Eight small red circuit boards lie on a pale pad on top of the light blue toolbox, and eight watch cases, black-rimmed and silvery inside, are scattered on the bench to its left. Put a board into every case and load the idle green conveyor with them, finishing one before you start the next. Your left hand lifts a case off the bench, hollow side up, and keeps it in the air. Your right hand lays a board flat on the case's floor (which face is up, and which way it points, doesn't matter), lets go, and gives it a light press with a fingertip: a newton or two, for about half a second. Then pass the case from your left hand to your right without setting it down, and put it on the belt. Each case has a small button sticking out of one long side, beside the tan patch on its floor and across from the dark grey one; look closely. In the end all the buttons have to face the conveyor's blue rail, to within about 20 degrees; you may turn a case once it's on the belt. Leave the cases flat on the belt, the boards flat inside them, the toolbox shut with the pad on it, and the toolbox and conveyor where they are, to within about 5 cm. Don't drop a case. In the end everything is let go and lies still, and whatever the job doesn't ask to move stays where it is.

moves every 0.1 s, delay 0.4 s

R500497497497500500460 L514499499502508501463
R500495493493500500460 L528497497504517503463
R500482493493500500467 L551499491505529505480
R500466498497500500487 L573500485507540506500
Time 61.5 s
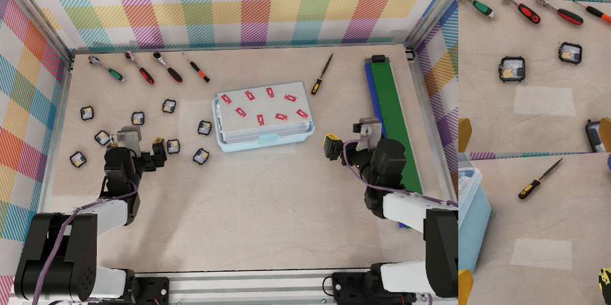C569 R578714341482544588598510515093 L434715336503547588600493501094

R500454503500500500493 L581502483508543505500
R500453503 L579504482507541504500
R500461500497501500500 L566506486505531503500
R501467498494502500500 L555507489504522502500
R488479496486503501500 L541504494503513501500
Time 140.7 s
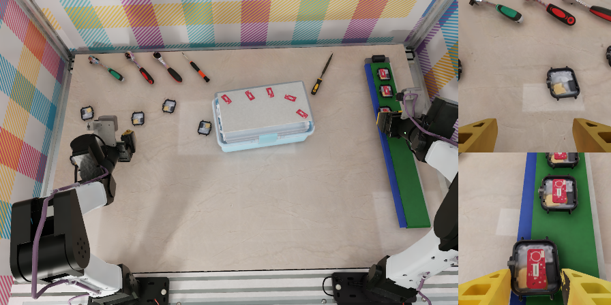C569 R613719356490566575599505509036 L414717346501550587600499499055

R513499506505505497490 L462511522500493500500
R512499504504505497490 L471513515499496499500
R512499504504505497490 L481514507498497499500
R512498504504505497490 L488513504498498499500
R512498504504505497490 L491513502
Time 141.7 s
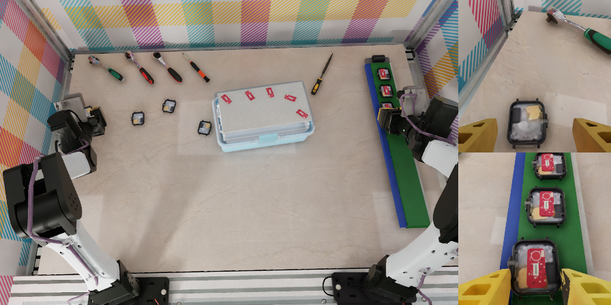C569 R615719360493561579600502507036 L389719363480546586597500523055

R501498501 L497501501
R499498501
R499498501
R498498501
R498498501
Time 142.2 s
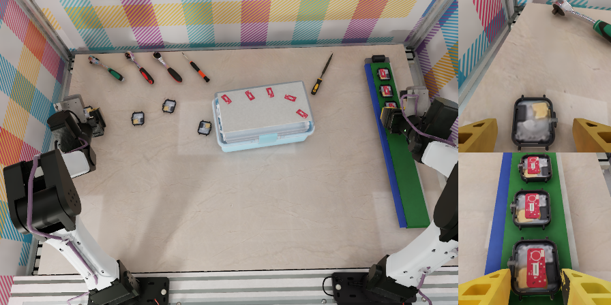C569 R618720361498560580600500503036 L387722363479548585597499524055

R499498501
R499498500
R499498501
R499498500
R499498500
R499500500500499500514
R499502499499499501510
R497496495496499501509
R495490492493498502500
R483481485488493500500
R473466483485488499500
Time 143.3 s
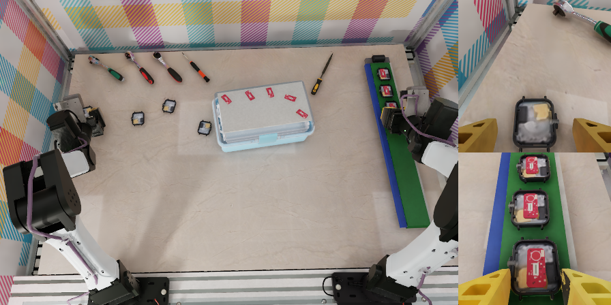C569 R618720361498560580600500502042 L387722363479548585597499524055

R457458479482481496500
R444455479481476494500
R432460475478472492500
R428466469475471491500
R427468465474470490495
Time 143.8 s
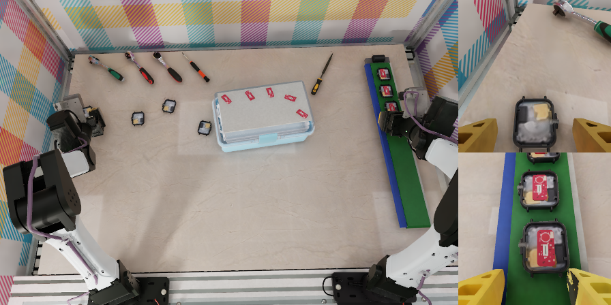C569 R615718357494569572600502506046 L387722363479548585597499524055

R427466463475470489495
R427468464476471488500
R427474464476472487500
R430484468477475488500
R434489471478477488500
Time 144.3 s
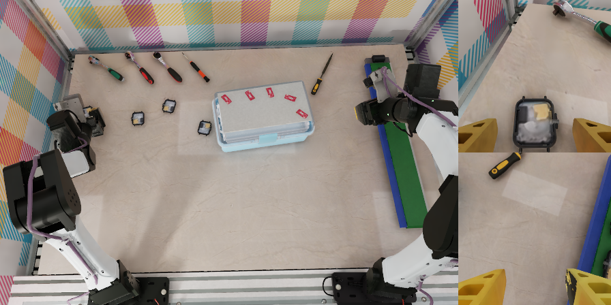C569 R589702355481583552592496540043 L387722363479548585597499524055

R445497477483484491500 L500505502498500499500
R453503481487489493500 L498509503497500499500
R471513482489494495500 L498512503497500499500
R483517486490498496500 L499516500496500499500
R494517489491500497500 L501518497496500499500
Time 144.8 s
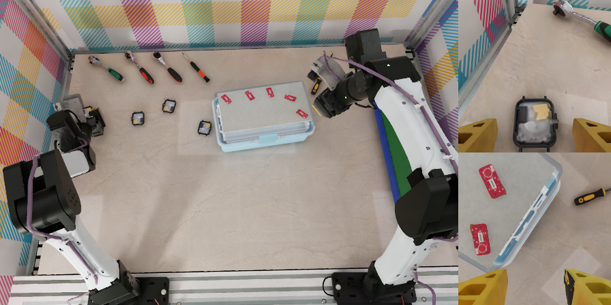C569 R558690353478592531572494570041 L387722363479548585597499524055

R499515490492500497500 L501516498496500499500
R501512490493500498500 L501514498
R501510489493500498500 L501513499
R501511488493500498500 L501511498
R502514487492500498500 L501508499
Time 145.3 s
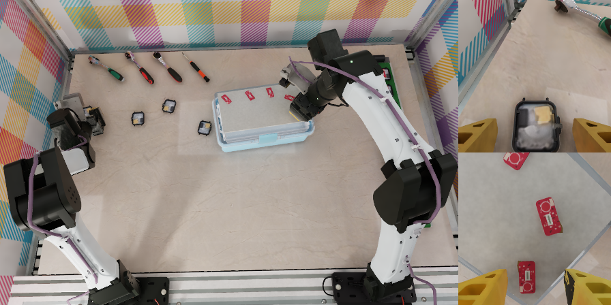C569 R546695351479595523565496576041 L386724365479550584597499524055

R502513487492500498500 L501505499
R501510488493500498500 L501505499
R501507489494500498500 L501505499
R501506489494500499500 L501505499
R501506489494500499500 L500503500
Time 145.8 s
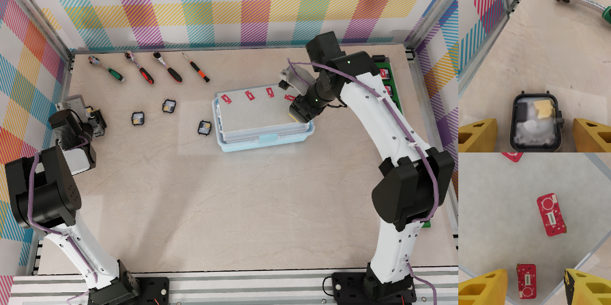C569 R547697351480596521565497576041 L386726364480551583597499524055

R500506489494500499500 L500501500
R500505490494500499500
R500505491495500499500
R500502493496500499500
R500502493497500499500
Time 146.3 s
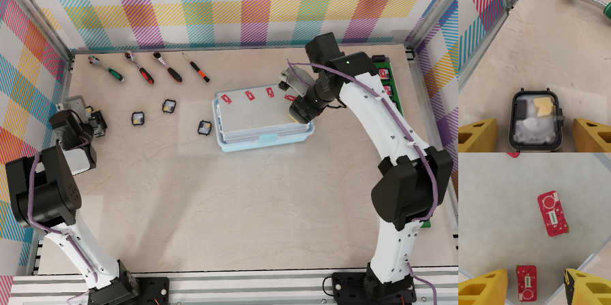C569 R547698351481596520565497576041 L386727364480552583597499524055

R500502493497499499500
R500502494
R499501494
R500501495
R500501497
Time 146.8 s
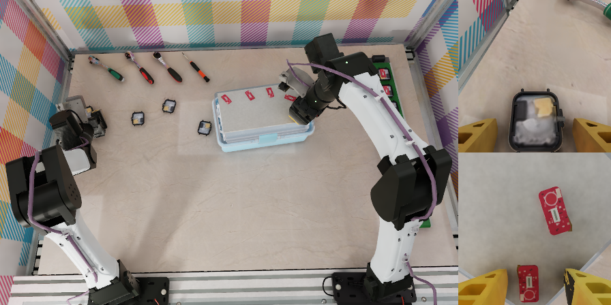C569 R547699350481596519566498575041 L386727364480551583597499524055

hold
hold
hold
R500501501500500501460 L501501499499500500460
R500501501500500501460 L501501499499500500460
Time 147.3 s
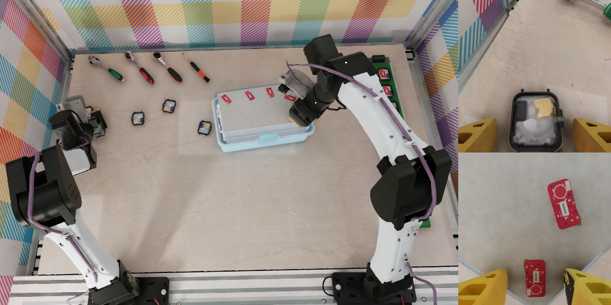C569 R547699348482597516566500575041 L386727364480551583597499524055

R499501501500500501482 L501501499499500500463
R498501501500500501489 L501501499499500499464
R498501501500500501489 L501501499499501499464
R498501501500500501489 L501501499499500499464
R498501501
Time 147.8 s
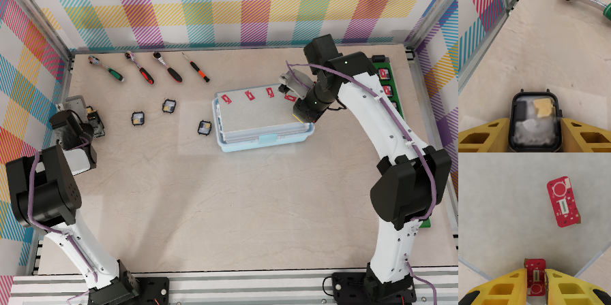C569 R547699348483597516566499575012 L386727364480551583597499524037

R498501501
R499494501502500502490 L502494498498501499490
R499488501503500502490 L503486496497501499490
R499478500504503503490 L513474493498505499490
R499467498506505505490 L523462489499509500490
R497463493504513506490 L545459481502516501490
R496460490503521507490 L565459474505522501490
R493461482500530509490 L579467468505527500490
R490462477498537510490 L586473467505529500490
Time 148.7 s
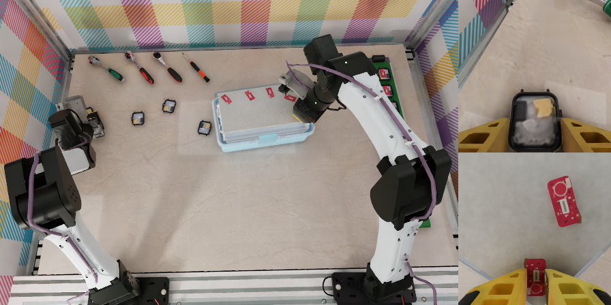C569 R547699348482597515566500575012 L387726363481554582597499524037

R489466472496543511490 L584475466505528500490
R490471469494546510490 L583475465505528500490
R490476467492547509490 L582474464505527499490
R491478467492548508490 L581475463504527499490
R490478468492547507490 L579478461503526499490
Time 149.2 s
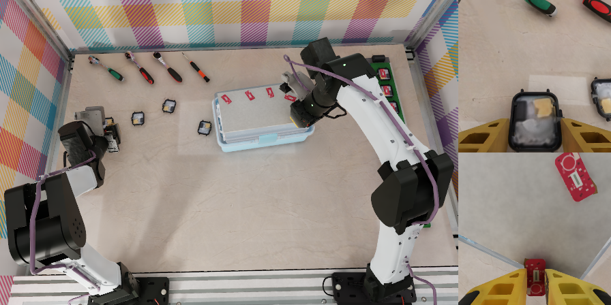C569 R545697341482598511584509554013 L409719349500556583600498501037

R490478468492547506490 L578481459503526499490
R490477470492546506490 L578484458502525499490
R491479470492546506490 L577485457502525499490
R491480469492547506490 L576484458502524498490
R491481469492548505490 L573484458502523498490
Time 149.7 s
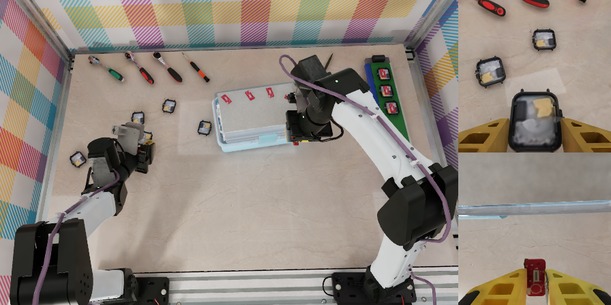C569 R539697325482598501598518502013 L438713335526555579595498470037

R490481469492548504490 L571484459502522498490
R490482470492548503490 L570485459502521498490
R489483472492546502490 L570484459501520498490
R489484473492544502490 L570481460502520497490
R487486477494538503490 L570476465503519496490
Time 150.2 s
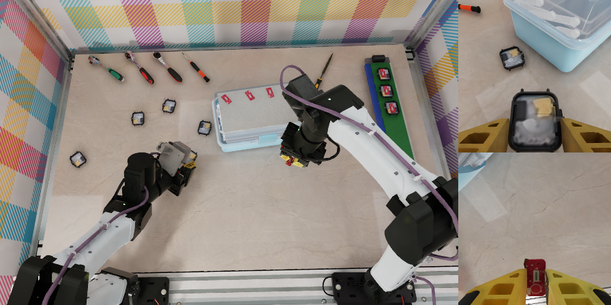C569 R534697311481598492585512449013 L470709319553554566578499438037

R486487480496533504490 L570473469503519495490
R482489486501523505490 L561477474502516496490
R478491492505515506490 L552481477501514496490
R480491497507508506490 L538483484501509496490
R484490501508504506490 L529484489501506496490
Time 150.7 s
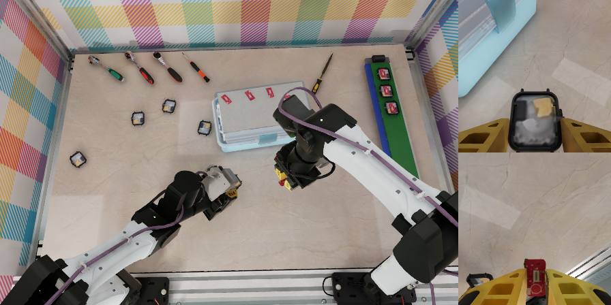C569 R529698297481597483552495415013 L498707302571555544554499416037

R490487505509503506490 L519484495501503496490
R494487507509503506490 L513485498501501496490
R496486508508503506490 L509486500501500496490
R496486508508503506490 L508486500501500496490
R496485508509502506490 L508486500501500496490
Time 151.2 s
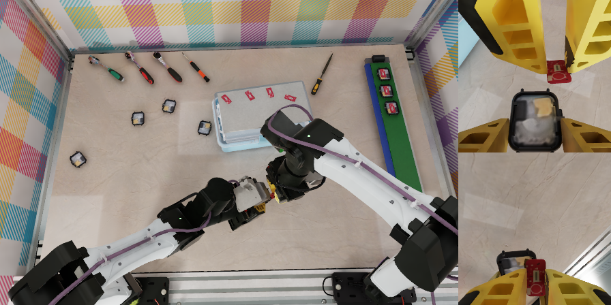C569 R523700291480596481541490409013 L514705294578555531538499408037

R496485508509502506490 L508486500501500496490
R497486507508502505490 L507487500502500496490
R498489506506501504490 L505490500501500497490
R499495504503501502490 L502493500
R500500503 L502493501
